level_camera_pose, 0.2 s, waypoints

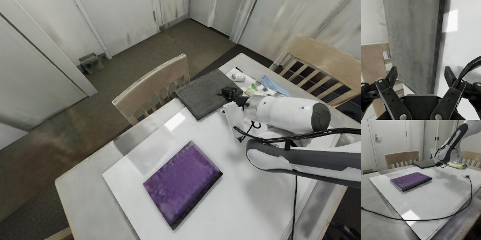R 191 485 337, -37 70 61, 40 71 -57, 88. Camera 544, 0 89 45, 100 0 0
R548621334463570561540571443088

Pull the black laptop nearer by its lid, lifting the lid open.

R546624338464568563538573443088
